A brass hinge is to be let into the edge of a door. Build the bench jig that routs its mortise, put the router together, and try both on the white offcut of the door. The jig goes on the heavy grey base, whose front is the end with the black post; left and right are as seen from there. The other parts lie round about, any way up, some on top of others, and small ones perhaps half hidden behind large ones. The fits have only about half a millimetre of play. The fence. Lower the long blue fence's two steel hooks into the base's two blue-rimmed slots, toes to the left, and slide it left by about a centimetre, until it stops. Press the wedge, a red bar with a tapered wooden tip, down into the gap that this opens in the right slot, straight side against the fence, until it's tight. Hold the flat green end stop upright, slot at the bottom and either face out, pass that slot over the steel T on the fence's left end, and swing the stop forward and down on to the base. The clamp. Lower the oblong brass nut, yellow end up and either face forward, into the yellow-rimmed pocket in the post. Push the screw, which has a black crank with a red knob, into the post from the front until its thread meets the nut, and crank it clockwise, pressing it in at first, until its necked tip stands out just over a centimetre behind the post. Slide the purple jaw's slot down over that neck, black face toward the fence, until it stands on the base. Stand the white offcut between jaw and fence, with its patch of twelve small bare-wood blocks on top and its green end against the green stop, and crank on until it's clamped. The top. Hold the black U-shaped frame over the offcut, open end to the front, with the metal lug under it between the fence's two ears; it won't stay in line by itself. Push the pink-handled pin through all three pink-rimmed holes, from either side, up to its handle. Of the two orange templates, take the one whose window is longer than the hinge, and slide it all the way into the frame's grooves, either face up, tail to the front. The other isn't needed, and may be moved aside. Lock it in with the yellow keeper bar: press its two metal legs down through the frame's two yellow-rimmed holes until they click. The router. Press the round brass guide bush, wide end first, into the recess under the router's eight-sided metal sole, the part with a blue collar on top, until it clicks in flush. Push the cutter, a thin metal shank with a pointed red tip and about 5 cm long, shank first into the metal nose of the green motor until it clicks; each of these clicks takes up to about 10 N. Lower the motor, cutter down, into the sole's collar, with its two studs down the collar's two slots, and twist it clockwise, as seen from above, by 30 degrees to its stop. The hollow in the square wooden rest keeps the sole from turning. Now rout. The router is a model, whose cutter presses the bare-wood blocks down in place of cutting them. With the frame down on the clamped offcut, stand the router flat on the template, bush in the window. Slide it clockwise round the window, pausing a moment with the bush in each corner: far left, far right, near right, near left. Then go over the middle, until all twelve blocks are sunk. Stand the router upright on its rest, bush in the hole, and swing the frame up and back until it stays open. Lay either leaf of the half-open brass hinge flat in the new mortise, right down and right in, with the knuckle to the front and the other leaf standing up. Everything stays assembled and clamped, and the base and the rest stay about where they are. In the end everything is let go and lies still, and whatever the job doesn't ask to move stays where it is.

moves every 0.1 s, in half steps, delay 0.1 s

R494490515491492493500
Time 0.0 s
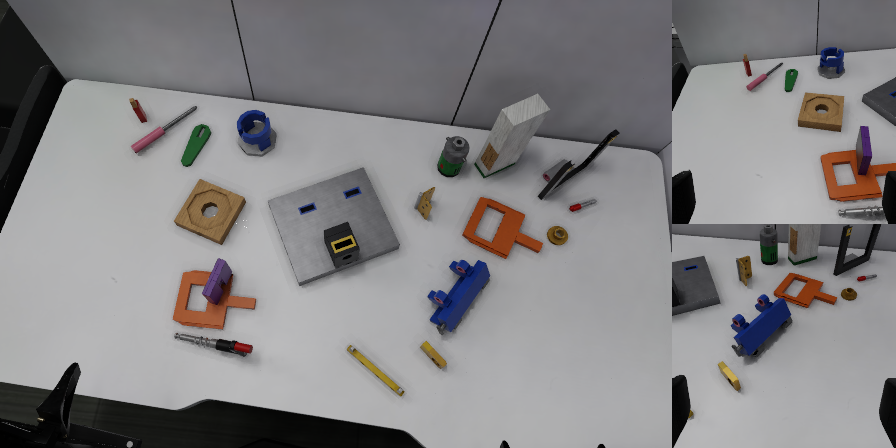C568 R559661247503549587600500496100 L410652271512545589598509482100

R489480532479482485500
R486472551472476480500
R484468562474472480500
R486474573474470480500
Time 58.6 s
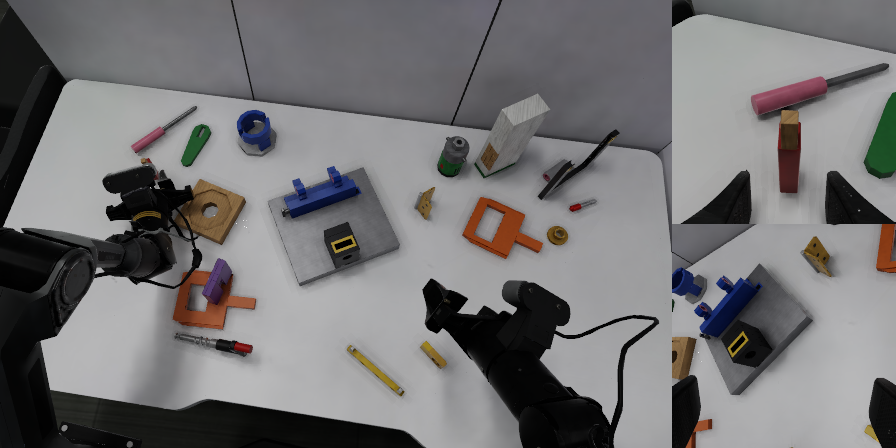C568 R538667292477566572581554476089 L412712361473546584596502529039

L496522515496504499500
L496522515496504499500
L496522515496504501500
L498522512494504501500
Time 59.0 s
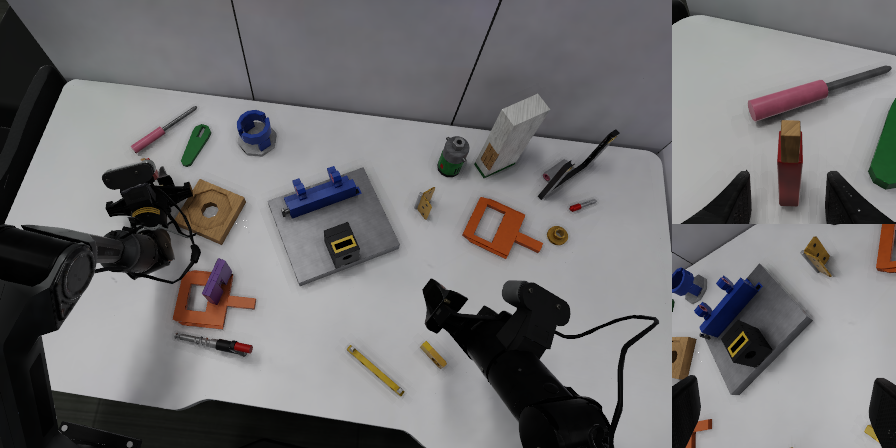C568 R538667292477566572581554476089 L411714363474546585596501528039

L499520508494504499500
L499520506494502499500
L499518506
L499516504
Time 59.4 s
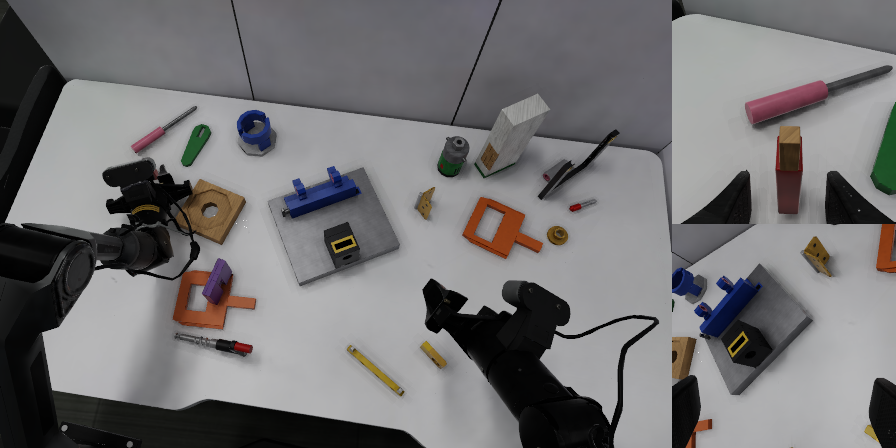C568 R538667292477566572581554476089 L411714364475546585596501528039

L498516502
L498516500
L498516500
L498516502
L498514502
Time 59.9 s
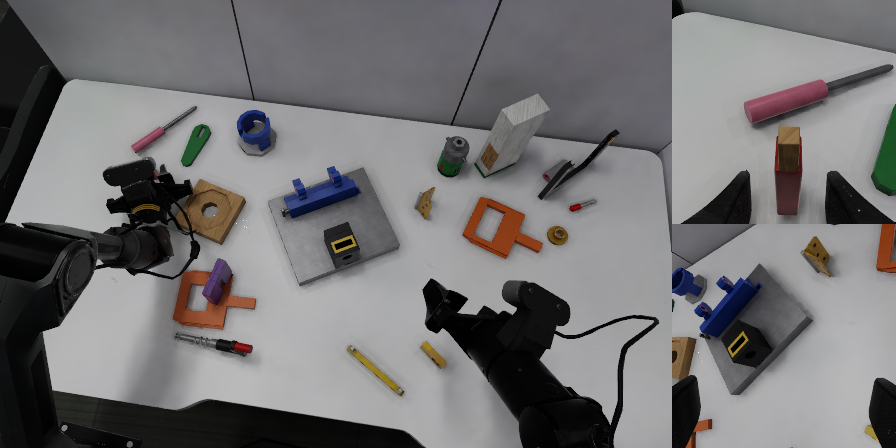C568 R538667292477566572581554476089 L411715365475547585596501528039

L500508502
hold
hold
L502500500500502502462
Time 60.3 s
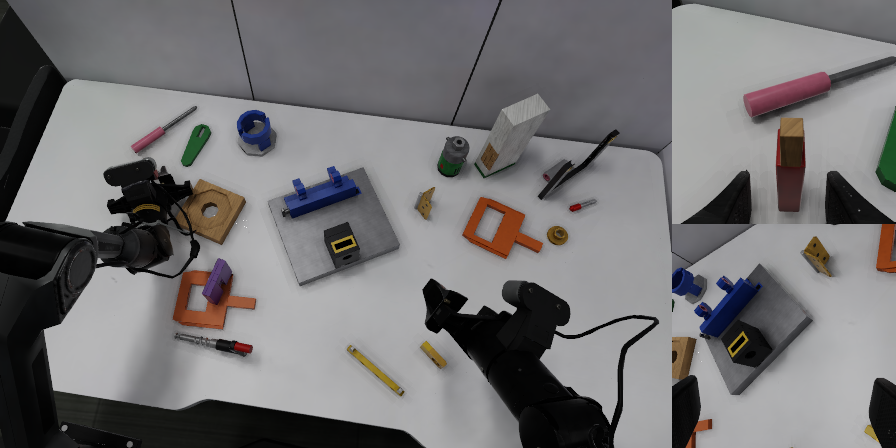C568 R538667292477566572581554476089 L411716365475548584596501528039

L500500500500502502462
L500500500500500502477
L500500500500500500490
L500500498500500500490
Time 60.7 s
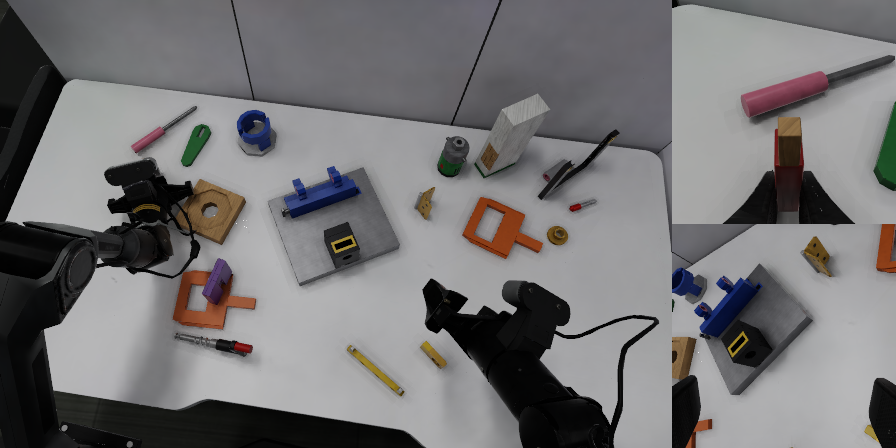C568 R538667292477566572581554476089 L411716365476548584596502527011

L500500498502500500490
hold
hold
hold
hold
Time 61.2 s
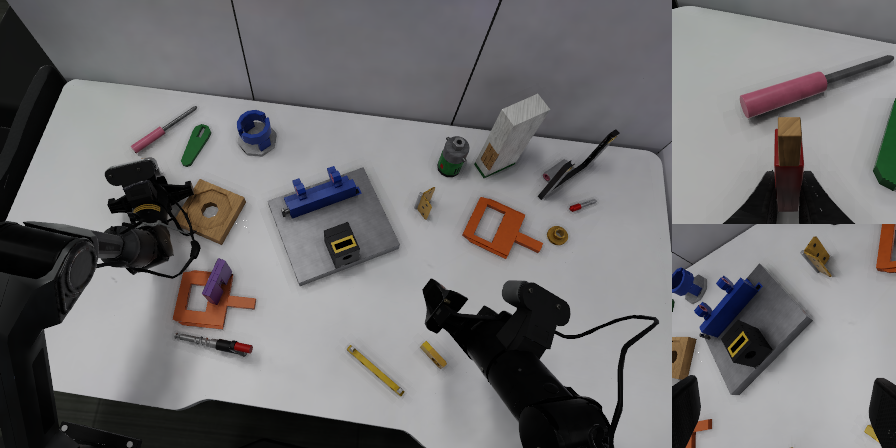C568 R538667292477566572581554476089 L411716365476548584596502526011

R490498502500488490460 L502478500
R481498505501476482460 L504458499500502502490
R473498509502466475461 L530444495503514506490
R467496508502462473480 L554438493503526508490
